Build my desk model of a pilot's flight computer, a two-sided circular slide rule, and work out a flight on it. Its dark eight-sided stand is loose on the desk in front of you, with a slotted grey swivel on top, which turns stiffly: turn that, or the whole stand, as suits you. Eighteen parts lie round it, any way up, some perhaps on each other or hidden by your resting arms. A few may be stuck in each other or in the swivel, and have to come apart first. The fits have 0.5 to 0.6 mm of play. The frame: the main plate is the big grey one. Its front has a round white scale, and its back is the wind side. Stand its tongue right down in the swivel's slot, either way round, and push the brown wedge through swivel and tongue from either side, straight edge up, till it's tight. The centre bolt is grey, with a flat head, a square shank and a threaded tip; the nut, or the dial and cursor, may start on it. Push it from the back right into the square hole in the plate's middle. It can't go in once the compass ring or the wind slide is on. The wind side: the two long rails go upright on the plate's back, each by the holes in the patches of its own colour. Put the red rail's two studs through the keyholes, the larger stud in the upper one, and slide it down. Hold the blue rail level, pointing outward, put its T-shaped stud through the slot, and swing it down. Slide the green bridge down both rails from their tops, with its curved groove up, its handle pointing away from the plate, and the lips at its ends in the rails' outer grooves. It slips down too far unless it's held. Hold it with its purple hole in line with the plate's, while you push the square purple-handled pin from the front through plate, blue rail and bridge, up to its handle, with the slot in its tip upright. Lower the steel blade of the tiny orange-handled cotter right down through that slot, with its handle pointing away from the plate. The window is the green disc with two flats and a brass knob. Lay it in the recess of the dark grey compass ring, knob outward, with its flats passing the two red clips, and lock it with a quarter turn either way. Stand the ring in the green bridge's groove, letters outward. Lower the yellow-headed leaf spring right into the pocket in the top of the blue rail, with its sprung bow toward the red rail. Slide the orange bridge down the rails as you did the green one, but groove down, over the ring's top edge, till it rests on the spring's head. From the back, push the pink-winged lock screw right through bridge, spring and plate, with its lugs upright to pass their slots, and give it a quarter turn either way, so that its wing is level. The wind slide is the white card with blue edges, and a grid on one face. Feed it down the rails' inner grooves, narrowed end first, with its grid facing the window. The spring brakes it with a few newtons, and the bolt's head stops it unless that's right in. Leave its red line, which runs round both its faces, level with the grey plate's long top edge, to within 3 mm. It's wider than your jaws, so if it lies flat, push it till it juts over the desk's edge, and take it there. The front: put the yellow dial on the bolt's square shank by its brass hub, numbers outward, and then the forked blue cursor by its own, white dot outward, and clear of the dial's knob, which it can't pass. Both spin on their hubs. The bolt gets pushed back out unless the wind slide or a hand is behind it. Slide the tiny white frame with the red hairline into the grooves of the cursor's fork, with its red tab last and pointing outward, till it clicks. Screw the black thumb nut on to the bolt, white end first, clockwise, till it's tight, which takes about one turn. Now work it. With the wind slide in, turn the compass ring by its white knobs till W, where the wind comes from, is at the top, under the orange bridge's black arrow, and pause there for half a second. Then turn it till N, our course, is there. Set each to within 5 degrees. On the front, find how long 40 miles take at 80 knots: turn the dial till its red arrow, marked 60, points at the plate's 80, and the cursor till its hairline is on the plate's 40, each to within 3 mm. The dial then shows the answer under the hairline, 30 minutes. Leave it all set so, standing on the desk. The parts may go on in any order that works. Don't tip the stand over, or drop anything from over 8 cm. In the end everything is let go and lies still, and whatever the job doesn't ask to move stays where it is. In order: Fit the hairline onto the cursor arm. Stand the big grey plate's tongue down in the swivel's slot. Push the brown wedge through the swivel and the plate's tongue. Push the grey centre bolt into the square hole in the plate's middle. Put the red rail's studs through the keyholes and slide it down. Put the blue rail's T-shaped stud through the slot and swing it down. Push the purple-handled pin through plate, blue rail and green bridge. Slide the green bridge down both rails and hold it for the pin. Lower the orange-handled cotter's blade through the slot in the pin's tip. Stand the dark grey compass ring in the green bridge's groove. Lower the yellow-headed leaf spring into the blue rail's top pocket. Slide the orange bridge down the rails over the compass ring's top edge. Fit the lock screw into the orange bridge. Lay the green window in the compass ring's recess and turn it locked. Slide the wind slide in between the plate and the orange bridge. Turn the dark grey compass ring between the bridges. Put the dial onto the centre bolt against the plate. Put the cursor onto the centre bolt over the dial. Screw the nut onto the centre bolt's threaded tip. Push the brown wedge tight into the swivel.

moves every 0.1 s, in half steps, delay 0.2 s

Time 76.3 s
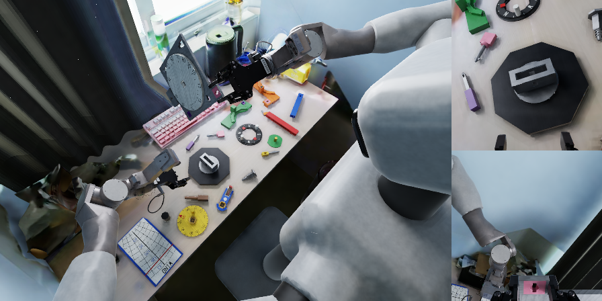C559 R493593342419500441451445568030e625580387 L464681338556563554555521419057e448606229

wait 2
R498510502499500496490e498504502
R492540503496500486490e493516505
R486576504490498473490e483532511
R486608502487496464490e476548514
R492622499482496458490e473560512
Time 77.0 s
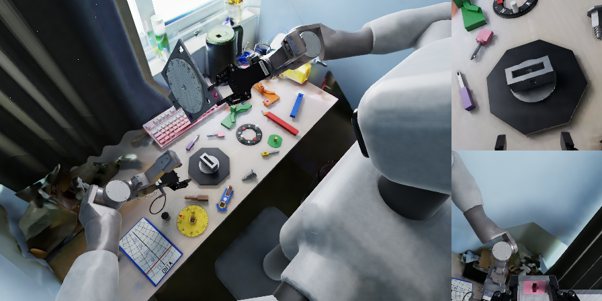C559 R492598343419505441447450569030e624583387 L464683338556563554555521419057e448607230

R503628492475494453490e477568509
R512622486471492456490e481570505
R516604484472494462490e486566500
R518580483477496469490e492554497
R514548484485496482490e495534497
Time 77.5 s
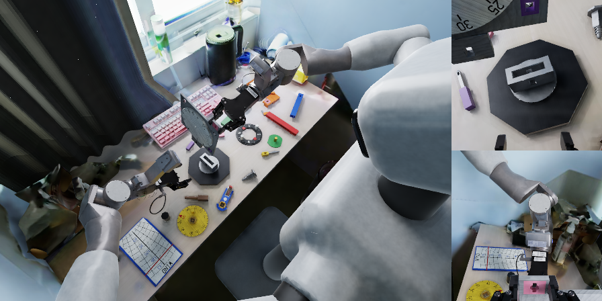C559 R492628343428523435431486571030e619596389 L464683338556563554555521419057e448607230

R505518491493498493490e496516499
R501504494
R501500494
R501500494
R501500496
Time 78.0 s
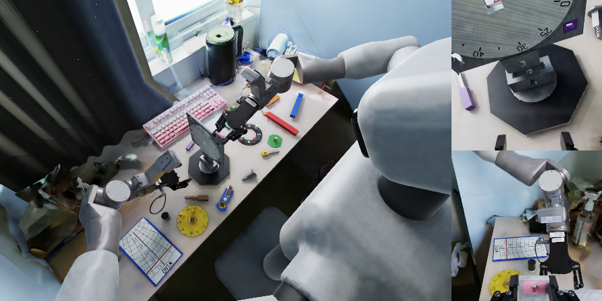C559 R494636341431526432430500571030e619603389 L464683338556563554555521419057e448607230

R501500496
R501500494
R501500494
R501500494
R501500496
R501500496
R501500496
R501500496
R501500496
R499500496
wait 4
R502500500
hold
R502504500
R502506500
R502508500
R500510502
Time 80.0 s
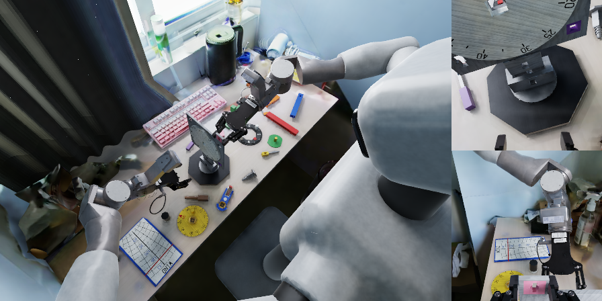C559 R494636341432526432429500571030e619603389 L464683338556563554555521419057e448607230

R500510502
R500510502
R500508500
R500506500
R500504500
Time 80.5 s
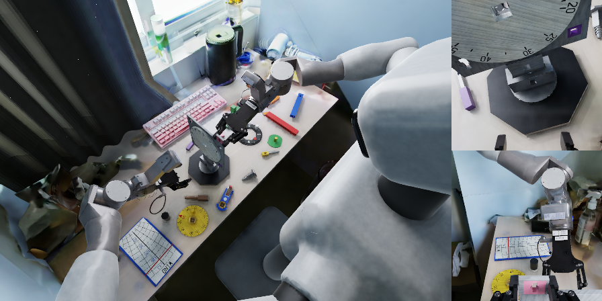C559 R494638341432526432429500571030e619604389 L464683338556563554555521419057e448607230

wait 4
R500504502
R500508502
R500512500
R500512500
R500510500
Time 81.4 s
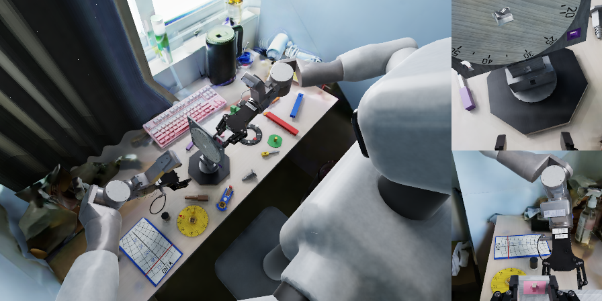C559 R494640341432526432429500571030e618604389 L464683338556563554555521419057e448607230

R500508500
R500508500
R500508500
R500506500
R500506500
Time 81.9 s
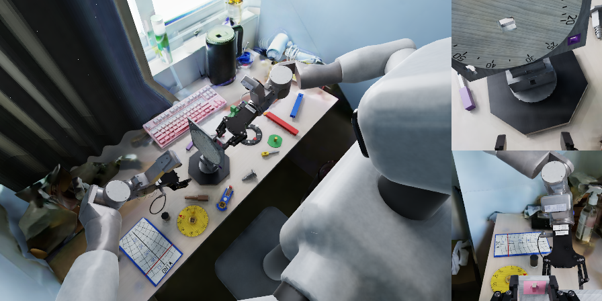C559 R494642341432526432429500571030e618605389 L464683338556563554555521419057e448607230

R500508500
R500508502
R500508502
R500508500
R500508500
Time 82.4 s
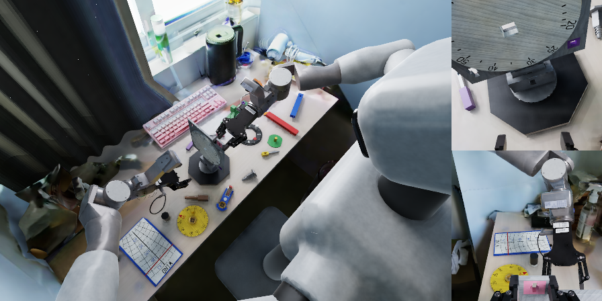C559 R494644341432526432429500571030e618606389 L464683338556563554555521419057e448607230

R500506500
hold
hold
hold
hold
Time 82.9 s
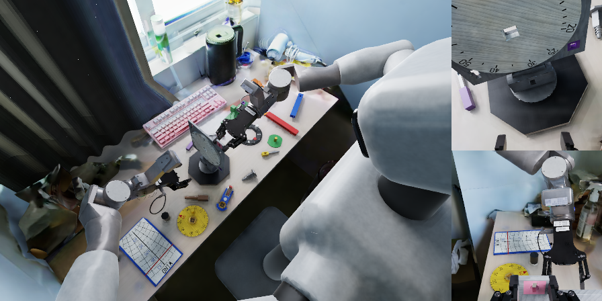C559 R494645341432525432429500571030e617606389 L464683338556563554555521419057e449607229

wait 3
L496496501e499498496
L490484499498492498500e502496486
L479466497497482496500e503492467
L469448493497474494500e505486451
L462434487495468495500e510484442
L461422480493466495500e514480433
L463416467491464493500e518478429
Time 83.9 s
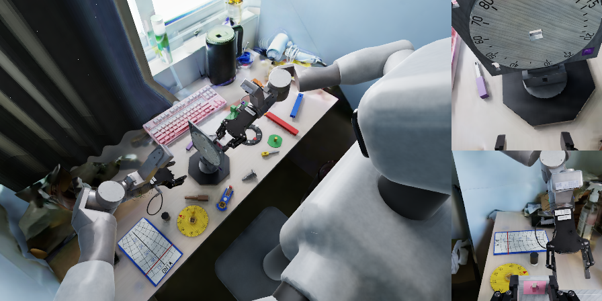C559 R494645341432525432429500571030e617606389 L459675338549563560567516428057e449605223

L467416454489464496500e523476424
L473416443488466498500e529474425
L482420436486468498500e534474426
L490430431486472500500e536474432
L498442430486474500500e537476438
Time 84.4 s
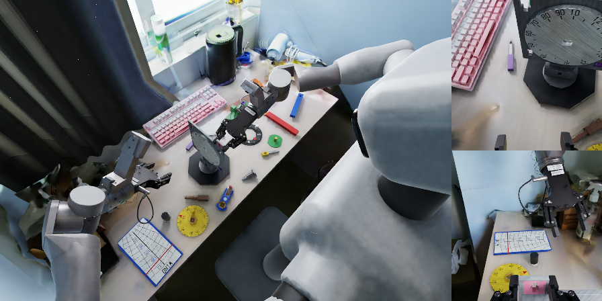C559 R494645341432525432429500571030e617606389 L451656327531569566588505452057e455600205

L502452433486478502500e535478446
L506462443486482504500e530482459
L505472455488486504500e524486470
L504482473494494503500e515492482
L502492490e507498491
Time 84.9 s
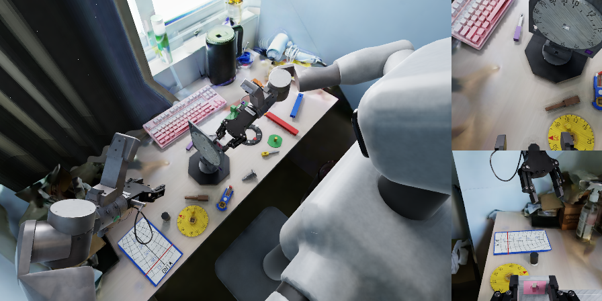C559 R494645341432525432429500571030e617606389 L451644310518578560596500472057e463594192

L501498496
hold
hold
hold
R500502500500498500514
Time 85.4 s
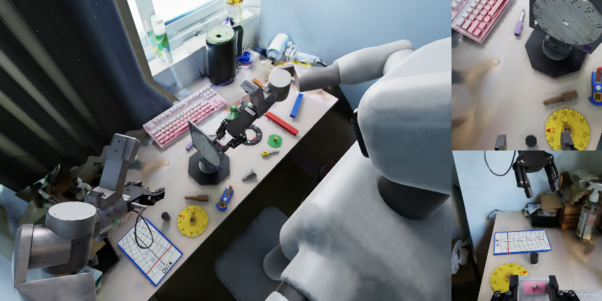C559 R494645341432525432429500571030e617606389 L451642308516579560596500473057e464594190

R500502500500498500508
R500500502500500500506
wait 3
R505498505
R507498507
R514494514
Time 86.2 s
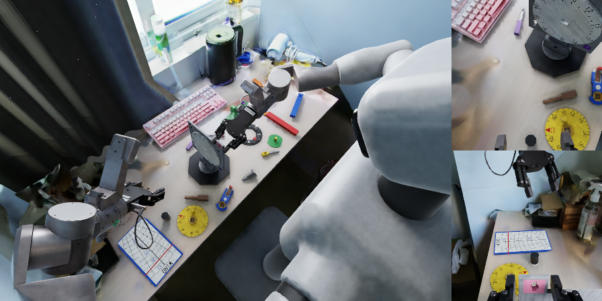C559 R494645341432525431429500570037e617606389 L451642308516579560596500473057e465594190

R519492519
R515490516
R510480511500500502491
R509472509500500502491
R507464505500502500494
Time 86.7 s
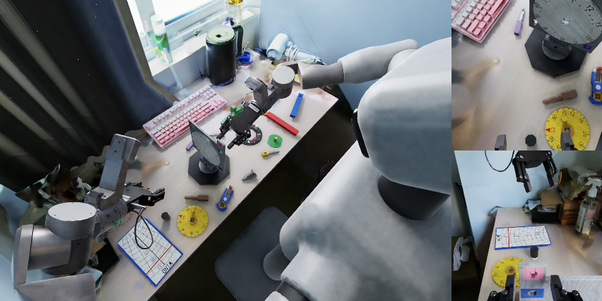C559 R498645344432526432429501571036e621605388 L451642308516579560596500473057e465594190

R502460502500504500500
R498458500502506500500
R496458501502506500500
R496458499502506500500
R496460499502508498500
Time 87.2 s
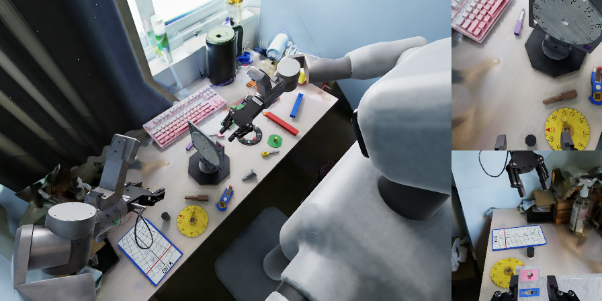C559 R499639346430529435433503574029e624602387 L451642308516579560596500473057e465594190

R497458496502508498500
R495456497504506497500
R495458497504506497500
R495458495502508498500
R495458493502510498500
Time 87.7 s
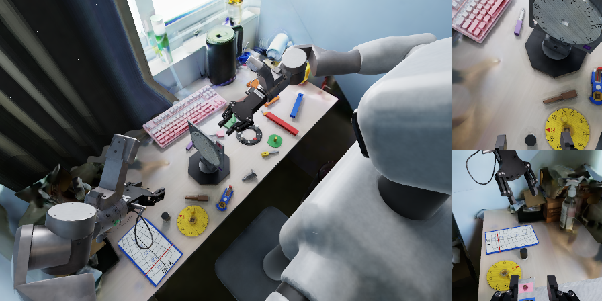C559 R497632347426533442439505579029e627599387 L451642308516579560596500473057e465594190

R493458491504508497500
R492458489503508495500
R492458489503510495500
R491460483504510497500
R491462481503510495500
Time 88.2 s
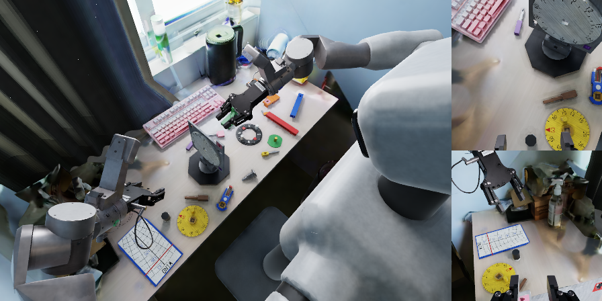C559 R496625348422539451449507586029e627596387 L451642308516579560596500473057e465594190

R489464479503510493500
R487464478503510493500
R486470474505512493500
R486472472505512493500
R487480466505510493500
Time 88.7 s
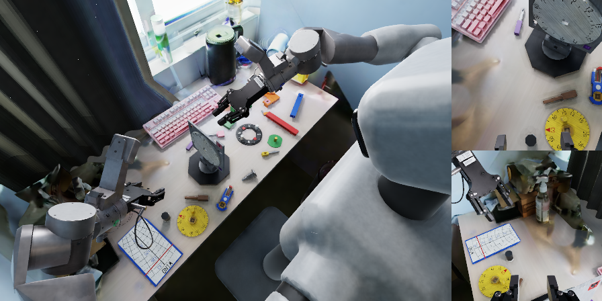C559 R492618346420548464464509593029e623593388 L451642308516579560596500473057e465594190

R485486466505512493500
R487494464503510493500
R487498466503508495500
R487504468503508495500
R489506467503506493500
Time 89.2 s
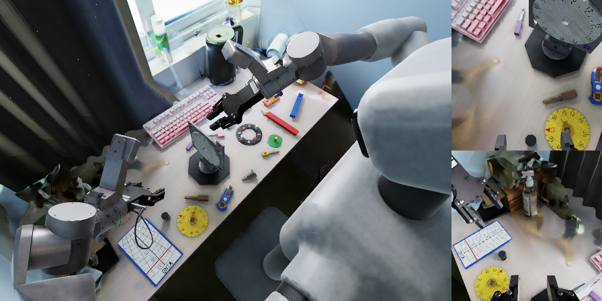C559 R489618341420555475476508597029e614591390 L451642308516579560596500473057e465594190

R489510467503504495500
R490510473504504497500
R495506479
R495504481500500498500
R493506481500504498500
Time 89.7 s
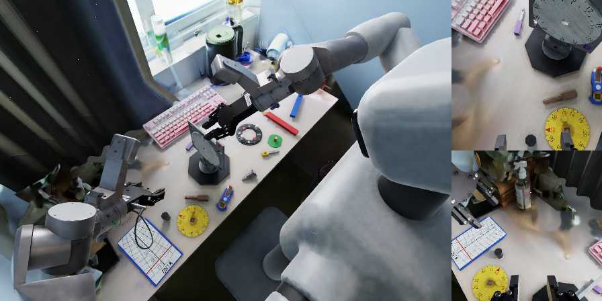C559 R486622336422560483483506598029e604589391 L451642308516579560596500473057e465594190

R493506481
R495506482500500500500
R498510484500502498500
R497510482
R498506484500500500500
